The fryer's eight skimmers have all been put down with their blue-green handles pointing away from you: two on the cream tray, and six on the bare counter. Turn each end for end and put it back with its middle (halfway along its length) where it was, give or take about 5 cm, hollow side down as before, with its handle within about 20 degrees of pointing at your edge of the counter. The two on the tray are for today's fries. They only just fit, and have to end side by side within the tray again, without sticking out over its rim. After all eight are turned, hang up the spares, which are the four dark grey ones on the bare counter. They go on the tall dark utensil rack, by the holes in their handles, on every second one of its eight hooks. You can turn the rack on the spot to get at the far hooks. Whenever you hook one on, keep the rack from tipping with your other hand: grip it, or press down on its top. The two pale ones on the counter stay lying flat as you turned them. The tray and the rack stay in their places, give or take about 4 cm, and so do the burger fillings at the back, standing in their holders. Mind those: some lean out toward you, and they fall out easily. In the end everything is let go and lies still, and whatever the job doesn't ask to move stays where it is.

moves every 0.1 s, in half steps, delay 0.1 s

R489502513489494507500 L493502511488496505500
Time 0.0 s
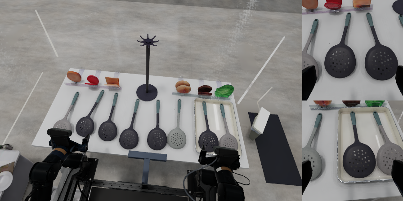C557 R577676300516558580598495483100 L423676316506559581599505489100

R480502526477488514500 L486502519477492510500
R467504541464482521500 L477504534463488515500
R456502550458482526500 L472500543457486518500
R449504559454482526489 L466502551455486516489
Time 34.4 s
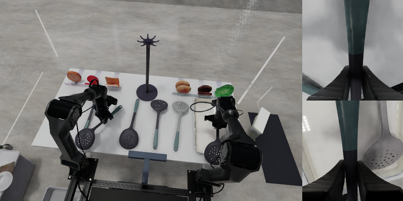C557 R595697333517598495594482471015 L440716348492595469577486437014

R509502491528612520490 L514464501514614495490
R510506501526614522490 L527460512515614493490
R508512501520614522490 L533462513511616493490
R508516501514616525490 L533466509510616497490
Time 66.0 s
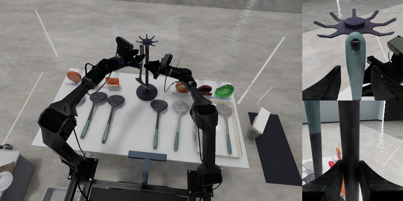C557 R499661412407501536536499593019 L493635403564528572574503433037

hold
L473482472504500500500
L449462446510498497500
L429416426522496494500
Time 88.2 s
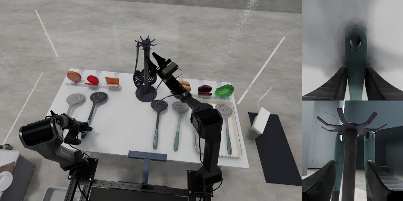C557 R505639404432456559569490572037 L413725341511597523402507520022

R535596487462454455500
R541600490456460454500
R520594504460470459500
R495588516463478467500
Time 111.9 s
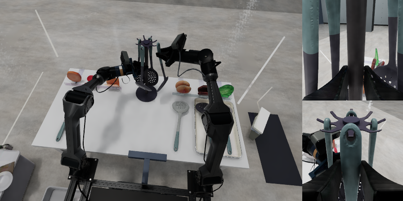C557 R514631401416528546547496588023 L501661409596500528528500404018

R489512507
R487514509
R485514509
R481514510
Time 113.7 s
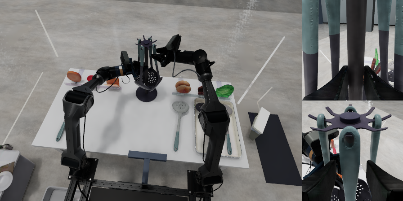C557 R510635404416529546547496588037 L501661409596500528528500404018

hold
R525504488
R550506476498500498500
R581510457494504497500
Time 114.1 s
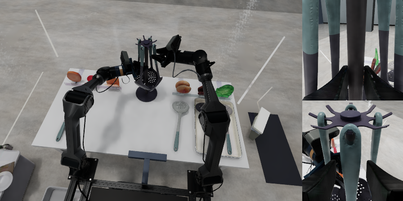C557 R511636403416529546547497588037 L501661409596500528528500404018

R603508443489508493500
R610522426479518490500 L500500500500500500514
R611536414471524485500 L500500500500500500511
R614556406462536479500 L461502493500496504509
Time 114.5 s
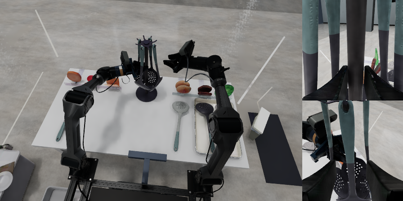C557 R527638394421536549553502585037 L501662409596501528528500404024

R618570401454546476500 L423496487500492504500
R620576399454556476500 L373484491503480506500
R624574399456562476500 L337470500507472507500
R628570400464568477500 L322464510511462509500
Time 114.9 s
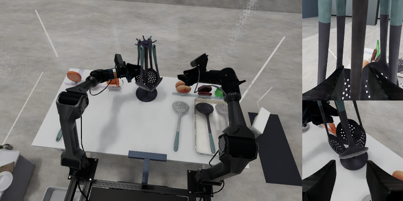C557 R545648377439557555573512567037 L489665407594508533534497406028

R630566400468572477500 L319462514513458509500
R630560398476578480500 L318464512513454511500
R631556396482582481500 L314466510513450513500
R627550396490582483500 L313466502513448515500
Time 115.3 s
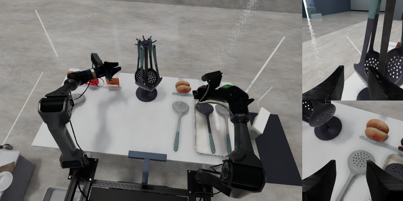C557 R564658360471573561594511532037 L459662408583512554555503416028

R623544397496582482500 L313466494513446515500
R612536404505576486500 L316464480514444517500
R603528411513570487500 L317462470514444519500
R567516444511546489500 L323450453516440523500
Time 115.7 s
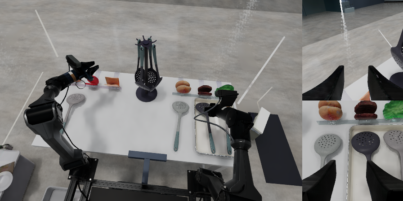C557 R582665343505576565599504488037 L429658406562516577576512436028

R538508473507524493500 L330442441518436524500
R517502492504510496500 L375406429527434528500
R508500497 L417374423537434529500
R508500497 L480350428540442517500
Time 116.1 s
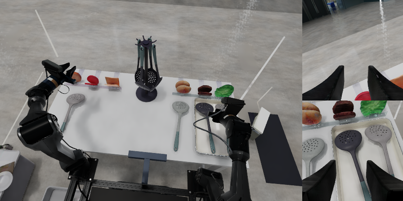C557 R588666338516573567597502474037 L404650396529516594590529467028

R506502497 L522342434543450504500
R504502498 L547368442533462483500
L549396443523470470500
L542434448509480461500
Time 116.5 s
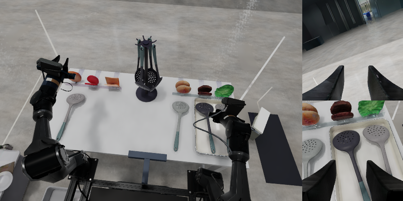C557 R589666338518572567596501473037 L408628386503497600593536498028

L538462452500486458500
L523478468499492470500
L511484483500496482500
L501486492503498494500
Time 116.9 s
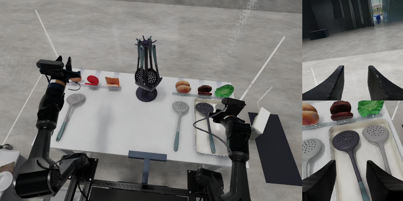C557 R589666338518572567596501473037 L414623380495497600598519506028

L502486496
L502484496
L504482496
L502484496
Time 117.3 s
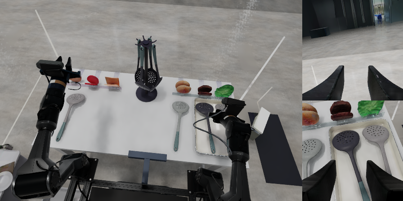C557 R589666338518572567596501473037 L414623379494498600598517507028

L502488498
L502490498
L502490498
L500492500
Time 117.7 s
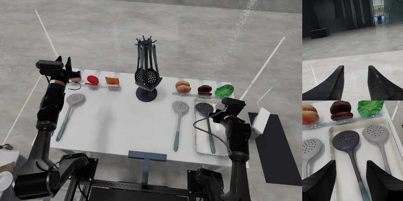C557 R589666338518572567596501473037 L414622379494497600598517507028

L500496500
hold
hold
hold
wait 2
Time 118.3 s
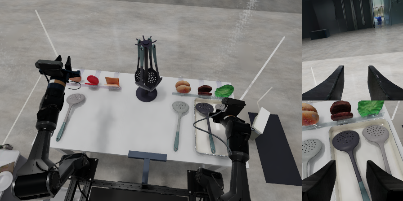C557 R589666338518572567596501473037 L414621379494496600598516507028

hold
hold
hold
hold
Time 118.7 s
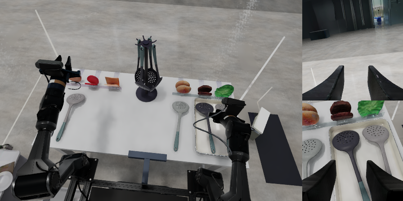C557 R589666338518572567596501473037 L415621379494496600598517506028

hold
hold
hold
hold
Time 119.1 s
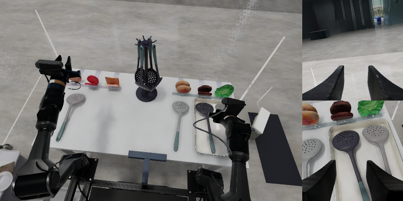C557 R589666338518572567596501473037 L415621379494496600598517506028

done
